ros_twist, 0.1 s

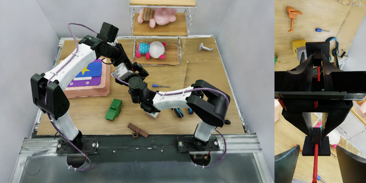R 332 11 197, 97 24 -6, 23 -78 58, 77. L 354 33 215, 39 -46 -80, 23 -79 57, 16. Camera -167 -19 861, 49 2 -87, -1 -100 -2

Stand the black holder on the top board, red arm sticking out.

right_twist: {linear: {x: -0.002, y: 0.002, z: -0.005}, angular: {x: 0.00, y: 0.00, z: 0.00}}
right_gripper: {position: 0.076}
left_twist: {linear: {x: 0.000, y: 0.000, z: 0.000}, angular: {x: 0.00, y: 0.00, z: 0.00}}
left_gripper: {position: 0.000}
